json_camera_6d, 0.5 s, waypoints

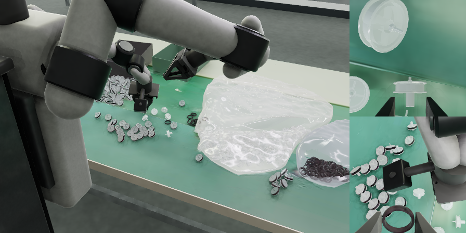R -20 -129 1074, -77 44 46, 18 -54 82, 24. L -113 -36 1272, -7 69 72, -99 -10 0, 22. Camera 692, 0 -83 -55
{"right": {"position": [-0.020, -0.129, 1.074], "rotation": [-0.611, -0.714, -0.342, 0.178, -0.545, 0.819], "gripper": 0.024}, "left": {"position": [-0.113, -0.036, 1.272], "rotation": [-0.073, 0.716, -0.694, -0.995, -0.100, 0.001], "gripper": 0.022}}

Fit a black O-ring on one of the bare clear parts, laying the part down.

{"right": {"position": [-0.024, -0.129, 1.076], "rotation": [-0.596, -0.724, -0.346, 0.193, -0.548, 0.814], "gripper": 0.014}, "left": {"position": [-0.115, -0.044, 1.268], "rotation": [-0.049, 0.702, -0.711, -0.997, -0.072, -0.003], "gripper": 0.000}}
